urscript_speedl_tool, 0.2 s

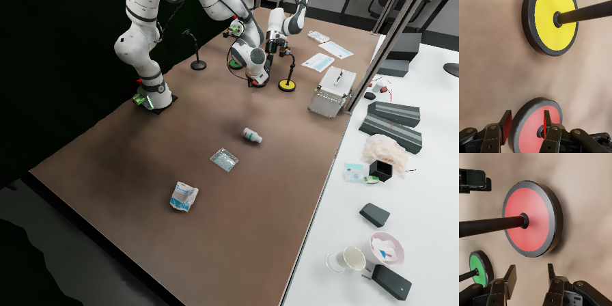R 135 717 1068, 1 78 63, -2 63 -78, 42. L 259 711 1156, -10 77 -63, -6 -64 -77, 43. Camera 765, 1 82 57, 100 -1 0

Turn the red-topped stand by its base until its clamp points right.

speedl(in_tool([0.016, 0.014, 0.037, 0.00, 0.00, 0.00]), a=5) # right
rq_move(133) # right
speedl(in_tool([-0.015, -0.015, 0.059, 0.00, 0.01, 0.01]), a=5) # left
rq_move(131) # left
